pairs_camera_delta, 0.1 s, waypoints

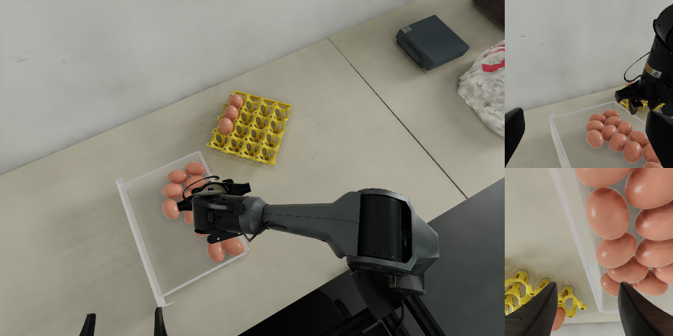R -90 59 675, -9 -7 99, -96 26 -7, 48. L -210 250 449, -8 -91 40, 99 -3 12, 99. Camera 755, -1 -39 -92

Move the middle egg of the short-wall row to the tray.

R: position x=-6 y=+121 z=-46 rotation rx=-7.6 ry=-3.0 rz=-10.7 grip=-1 | L: position x=+0 y=+0 z=+0 rotation rx=+0.0 ry=+0.0 rz=+0.0
